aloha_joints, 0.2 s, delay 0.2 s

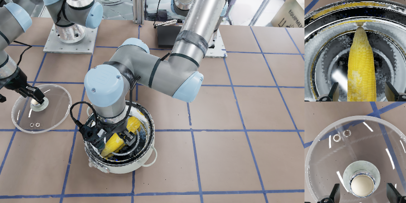R joints 68 -86 127 -132 -89 1, 448 -406 82, -1 0 -100, -39 -92 0, 68. L joints -115 -128 -73 -68 91 17, 605 -57 107, 0 0 -100, -67 -75 0, 71. Camera 815 17 707, -50 7 -87, 2 100 6
[-2.009, -2.239, -1.278, -1.188, 1.581, 0.293, 0.83, 1.190, -1.497, 2.208, -2.304, -1.560, 0.017, 0.80]

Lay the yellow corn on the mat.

[-2.009, -2.274, -1.319, -1.113, 1.581, 0.293, 0.83, 1.189, -1.623, 2.095, -2.065, -1.560, 0.015, 0.80]
